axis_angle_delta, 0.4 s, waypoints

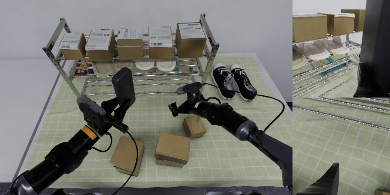R 369 -125 175, 61 34 -71, 38 -92 -11, 99. L 276 92 337, 80 -61 -1, -61 -80 0, 24. Camera -5 7 749, 58 3 -82, 0 -100 -3

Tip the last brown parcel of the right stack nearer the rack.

right position: -3.3 -3.5 -4.4; rotation: -0.42 0.87 -0.26 14.1; gripper: 10.0
left rotation: -0.08 -0.74 -0.67 0.1; gripper: 0.0
